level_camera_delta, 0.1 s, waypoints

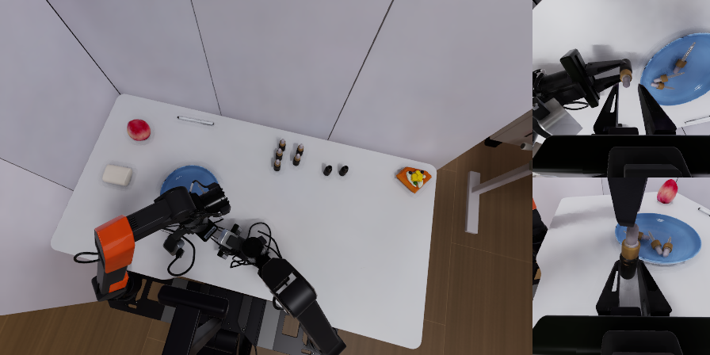R -171 962 139, -86 20 47, 47 -1 88, 22. L -180 893 141, 1 100 1, -75 0 66, 27. Camera 1021, 0 95 31, 100 0 0

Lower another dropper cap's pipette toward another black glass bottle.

R592502570499530500478 L483509536500424499501
